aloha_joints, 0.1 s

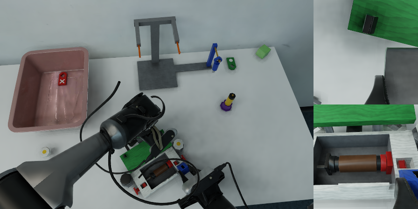R joints 74 104 -9 47 -58 1, 198 -98 43, 75 38 -54, 45 -89 0, 25. L joints -44 120 -90 15 59 86, 334 29 69, 21 10 -97, -63 78 -6, 54. Camera 95 1 703, 45 -5 -89, -12 -99 0
[-0.776, 2.094, -1.570, 0.263, 1.038, 1.507, 0.54, 1.296, 1.810, -0.151, 0.814, -1.015, 0.013, 0.25]

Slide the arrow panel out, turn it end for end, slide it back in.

[-0.774, 2.083, -1.562, 0.249, 1.041, 1.509, 0.47, 1.293, 1.798, -0.153, 0.823, -0.982, -0.011, 0.00]
